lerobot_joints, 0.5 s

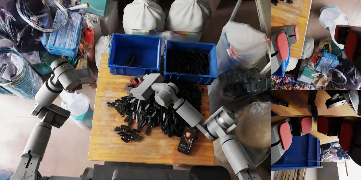R joints -26 101 32 -48 -130 -57 -5, 647 93 20, 38 52 -76, -80 60 1, 3. L joints -157 -86 129 -93 -40 132 112, 532 354 189, 23 7 -97, -24 97 1, 106. Camera 41 17 1291, 41 3 -91, 6 -100 0
{"right_j1.pos": -26.3, "right_j2.pos": 100.9, "right_j3.pos": 32.2, "right_j4.pos": -48.1, "right_j5.pos": -130.3, "right_j6.pos": -56.9, "right_j7.pos": -5.2, "right_grip.pos": 2, "left_j1.pos": -156.8, "left_j2.pos": -86.0, "left_j3.pos": 128.9, "left_j4.pos": -92.7, "left_j5.pos": -40.0, "left_j6.pos": 131.5, "left_j7.pos": 112.1, "left_grip.pos": 100}

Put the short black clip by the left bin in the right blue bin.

{"right_j1.pos": -23.4, "right_j2.pos": 96.2, "right_j3.pos": 30.1, "right_j4.pos": -58.1, "right_j5.pos": -127.9, "right_j6.pos": -62.2, "right_j7.pos": 0.8, "right_grip.pos": 0, "left_j1.pos": -157.0, "left_j2.pos": -86.3, "left_j3.pos": 129.2, "left_j4.pos": -92.6, "left_j5.pos": -39.9, "left_j6.pos": 131.4, "left_j7.pos": 112.1, "left_grip.pos": 100}
